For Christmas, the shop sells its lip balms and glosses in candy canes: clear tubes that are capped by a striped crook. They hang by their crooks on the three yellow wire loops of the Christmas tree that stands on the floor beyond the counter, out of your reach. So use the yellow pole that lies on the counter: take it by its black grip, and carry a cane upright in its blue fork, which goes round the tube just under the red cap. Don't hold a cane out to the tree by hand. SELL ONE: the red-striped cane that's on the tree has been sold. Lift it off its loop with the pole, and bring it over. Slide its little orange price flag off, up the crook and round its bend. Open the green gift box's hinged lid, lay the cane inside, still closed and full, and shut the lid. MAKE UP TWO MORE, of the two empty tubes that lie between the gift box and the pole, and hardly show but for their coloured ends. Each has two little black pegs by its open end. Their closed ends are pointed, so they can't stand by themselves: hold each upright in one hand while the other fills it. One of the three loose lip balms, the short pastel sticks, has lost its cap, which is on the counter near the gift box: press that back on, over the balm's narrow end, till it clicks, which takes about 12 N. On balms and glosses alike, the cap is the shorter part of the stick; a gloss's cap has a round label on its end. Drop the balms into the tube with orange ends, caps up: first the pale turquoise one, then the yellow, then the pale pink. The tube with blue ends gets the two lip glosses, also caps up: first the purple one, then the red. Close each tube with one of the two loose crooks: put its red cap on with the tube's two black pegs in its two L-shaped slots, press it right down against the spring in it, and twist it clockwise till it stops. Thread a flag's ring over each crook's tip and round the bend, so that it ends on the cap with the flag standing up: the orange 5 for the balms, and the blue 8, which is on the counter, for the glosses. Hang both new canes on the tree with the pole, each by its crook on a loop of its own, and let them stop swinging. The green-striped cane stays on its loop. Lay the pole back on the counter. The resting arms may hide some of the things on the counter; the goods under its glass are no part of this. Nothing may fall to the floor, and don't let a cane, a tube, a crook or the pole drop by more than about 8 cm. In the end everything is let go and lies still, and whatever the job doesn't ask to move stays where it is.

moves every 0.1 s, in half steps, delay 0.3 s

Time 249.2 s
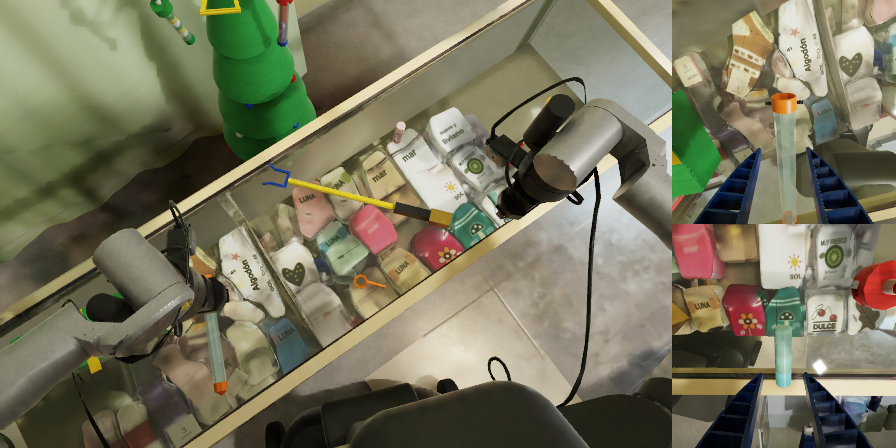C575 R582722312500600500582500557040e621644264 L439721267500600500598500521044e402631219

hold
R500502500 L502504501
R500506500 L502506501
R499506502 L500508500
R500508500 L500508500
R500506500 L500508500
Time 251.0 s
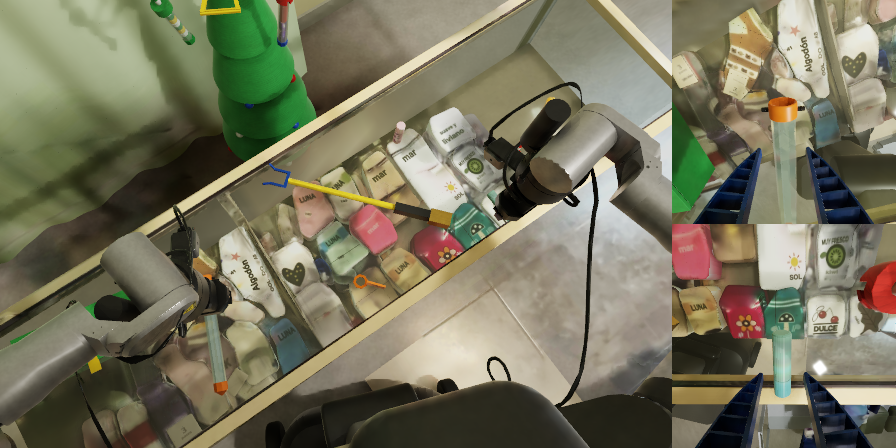C575 R582726313500600500582500557040e621645264 L439725267500600500598500521044e402632221

R501508498 L500508500e501492504
R499508497 L497504501
R499508497 L499504502
R501506498 L499504502
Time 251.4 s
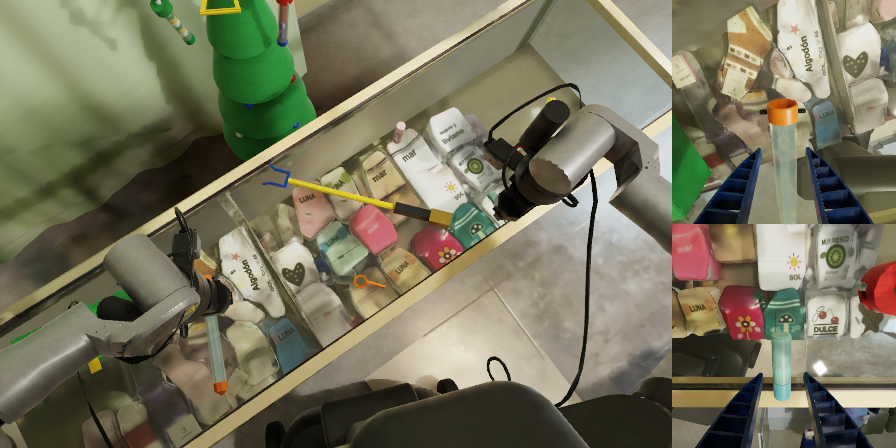C575 R582727313500600500582500557040e620645264 L439727267500600500598500521044e402632221

hold
hold
hold
hold
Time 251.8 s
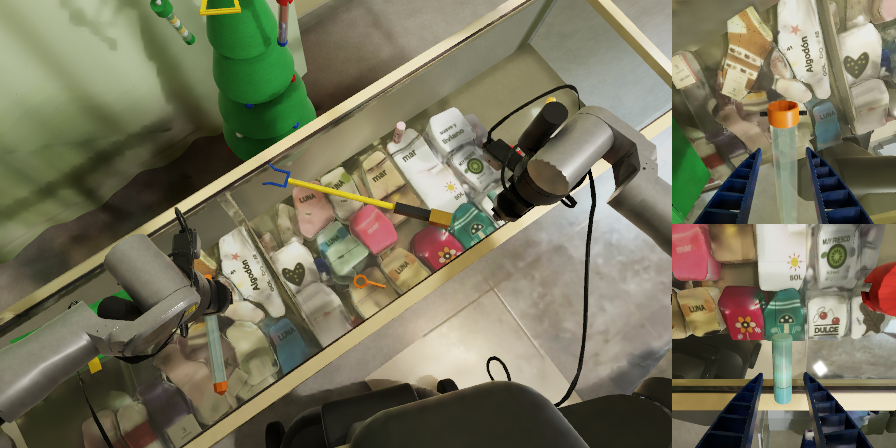C575 R582728313500600500582500557040e620645264 L439728267500600500598500521044e403631221

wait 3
R500500500500498500460 L500500500500500500460
R500500500500498500460 L500500500500500500460
R500500500500500500475 L500500500500500500471
R500500500500500500485 L500500500500500500479
R500500500500500500485 L500500500500500500479
R500500500500500500485 L500500500500500500479
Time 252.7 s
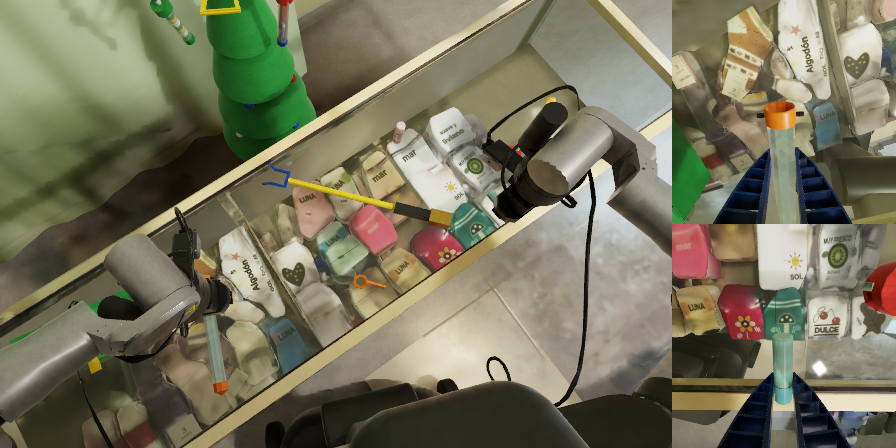C575 R582728313500600500582500558017e620645264 L439728267500600500598500521022e403631222

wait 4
R494476498497504501490
R491452497495506503490
R479440499492512506490
R466440493484518510490
R457448490481524513490
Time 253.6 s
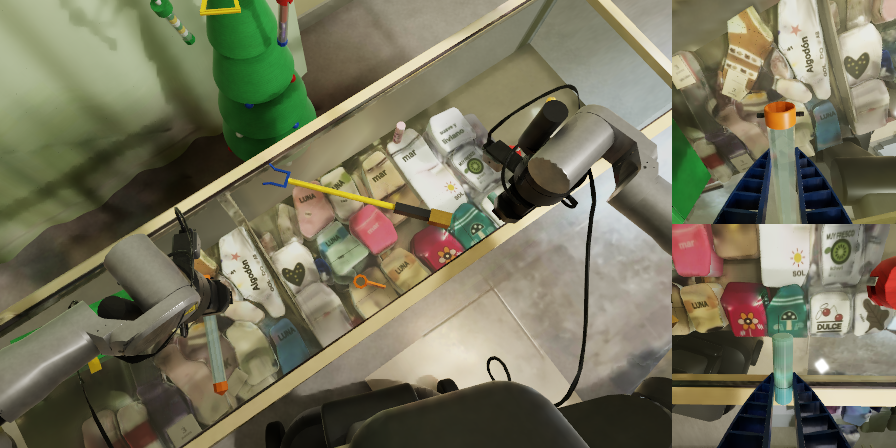C575 R581724311499600497583502556017e620644265 L439728267500600500598500521022e403631222

R453452491479526514490
R453456489476526515490e479476525
R451454490478526516490e484470522
R461456489479526512490
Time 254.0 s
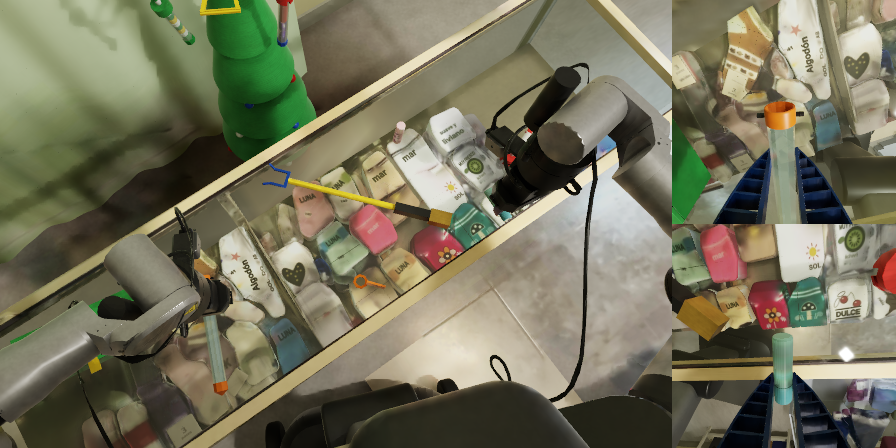C575 R574714308490598483590516541017e617642269 L439728267500600500598500521022e403631222

R458456486477526513490
R454458487476526515490
R452456486476526515490e490482511
R454456485477526513490e495478509
